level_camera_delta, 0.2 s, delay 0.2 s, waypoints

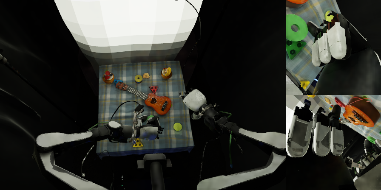R 231 1027 347, -42 91 -1, 49 22 -84, 93, tips 37 135 71, 40 13 87, 26 79 3, 39 82 -12, 57 74 -22. L 35 1038 274, 16 80 57, 95 3 -31, 42, tips 22 -106 82, 23 -41 88, 19 -76 14, 35 -76 4, 52 -75 -7. Camera 1095, -1 93 37, 100 1 0

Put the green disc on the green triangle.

R500500500 L501503497500500500494t500499500i500500500
